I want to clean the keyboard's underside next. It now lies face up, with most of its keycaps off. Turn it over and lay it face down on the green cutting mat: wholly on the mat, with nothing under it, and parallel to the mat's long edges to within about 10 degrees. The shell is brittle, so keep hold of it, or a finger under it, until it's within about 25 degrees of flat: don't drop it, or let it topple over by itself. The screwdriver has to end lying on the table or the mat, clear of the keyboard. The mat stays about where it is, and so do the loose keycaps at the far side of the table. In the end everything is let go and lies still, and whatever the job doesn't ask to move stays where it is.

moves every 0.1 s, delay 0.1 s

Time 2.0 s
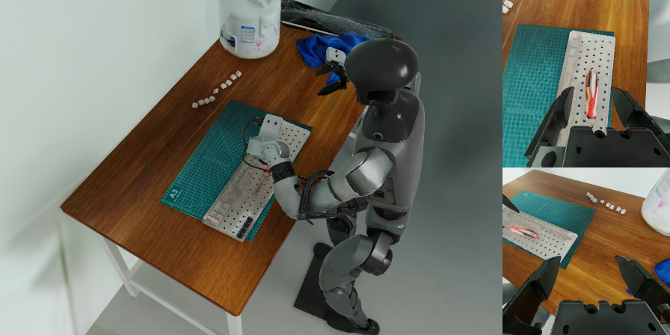C554 R548767519420560501504504600082e606753483 L514778467525577559593499463057e526748402

L498496502
L498497502
L499498501
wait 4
L500510501
L500520501
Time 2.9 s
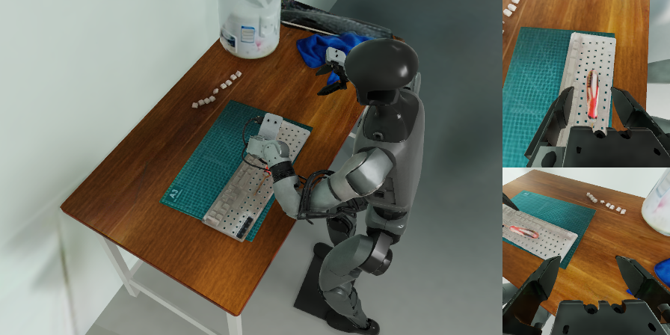C554 R548767519420560501504504600082e606753483 L514777467524576560593500463057e526748402

L501526500
L502525499
L503521500
L502515499
L503513499499501500495
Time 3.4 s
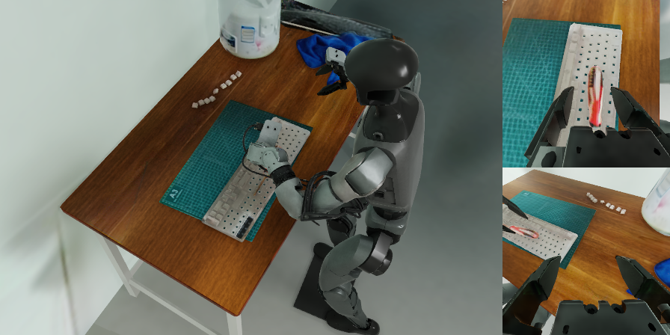C554 R548767519420560501504504600082e606753483 L514786468523576560593501463057e529751403

L503512499499501500495
L504513499
L503512499
L503512498
L503511498
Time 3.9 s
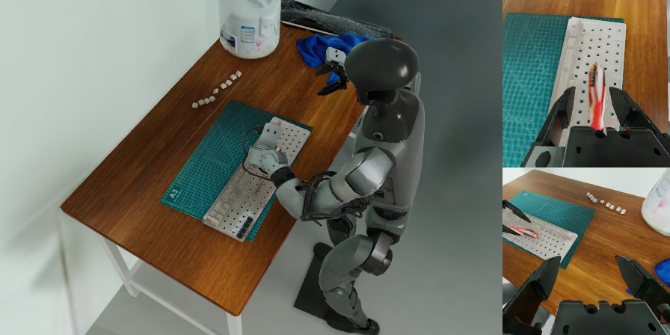C554 R548767519420560501504504600082e606753483 L514789468523576560593501463052e529751403

L504511498
L504508499499500500460
L504506499499500500460
L504504499499500499474
L503504498499500499490
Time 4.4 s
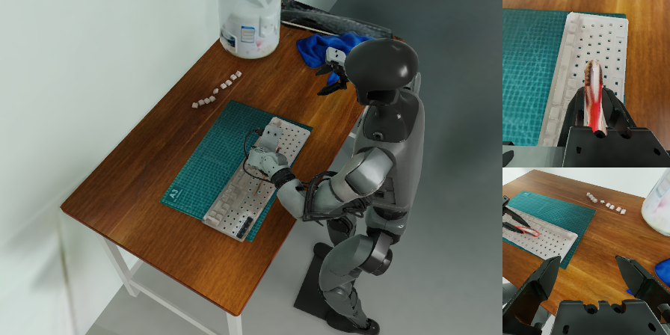C554 R548767519420560501504504600082e606753483 L514791468523576560593502463022e530752403

L503504498499500499490
L503504498499500499490
L503504499
L503504499
L502504498
L502504498
L502503498
L502503498
L502503499
L502504498
L505488493
L507472488
L513470478
L516476472
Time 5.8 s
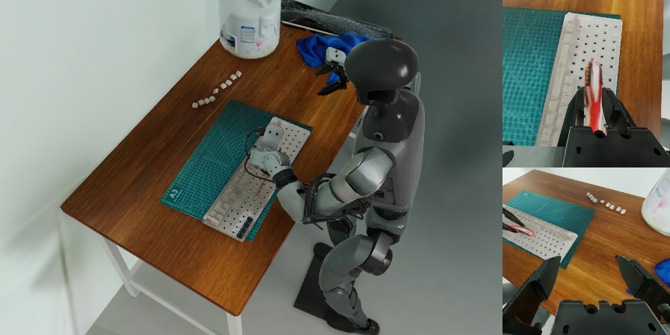C554 R548767519420560501504504600082e606753483 L515787465523578559593500463022e530752400

L514485476
L513488476
L514492472501501500490
L516495467
L517495469
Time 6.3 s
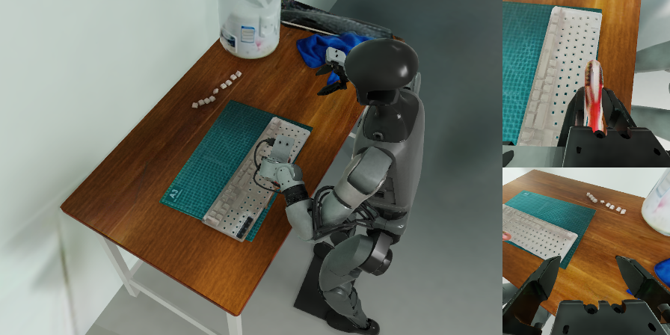C554 R548767519420560501504504600082e606753483 L522783451523578558593500464022e534752387

L517498469
L511497479
L506502488
L504509492
L504517493
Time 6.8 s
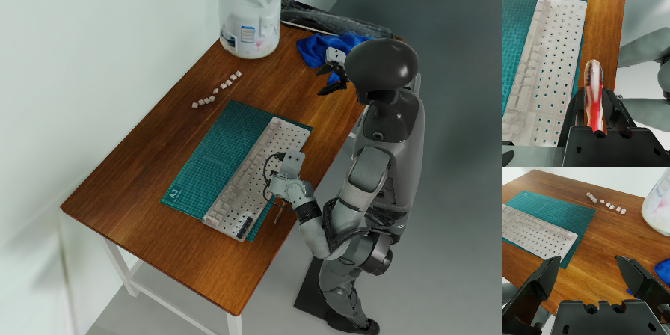C554 R548767519420560501504504600082e606753483 L528785440523578558593500463022e542752376

L501517496
L500515499
L502510499
L501509499
L502509498
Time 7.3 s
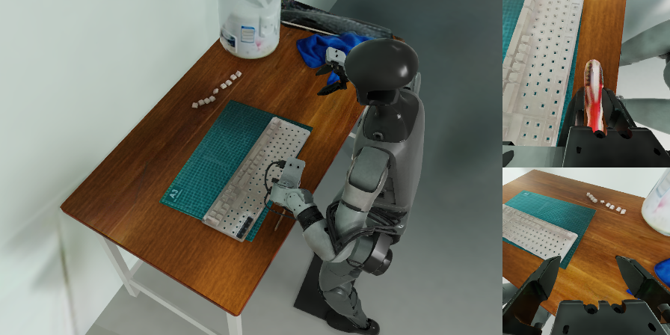C554 R548767519420560501504504600082e606753483 L528790439523577559593501463022e545752375

L502509498
L502509498
L502508499
L502508499
L502507499
